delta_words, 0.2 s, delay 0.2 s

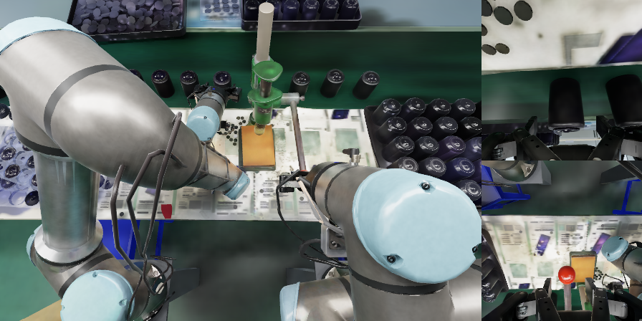R 129 464 154, 0 91 42, -100 0 0, 53. L -73 690 558, 8 55 83, -100 0 9, 87. Camera 750, -1 93 38, 100 1 0

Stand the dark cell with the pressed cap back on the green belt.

R right 0 open 1 L left 1 up 12 near 12 open 1
